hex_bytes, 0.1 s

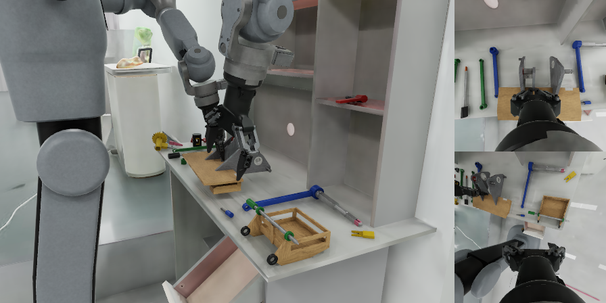R -9 219 641, -20 96 21, 56 29 -78, 102. L -15 327 1047, 24 97 9, 33 0 -94, 7. Camera 410, 0 28 96, 100 0 0

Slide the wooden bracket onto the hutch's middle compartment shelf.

8008008008008008000008267FA7987F482986DFFF
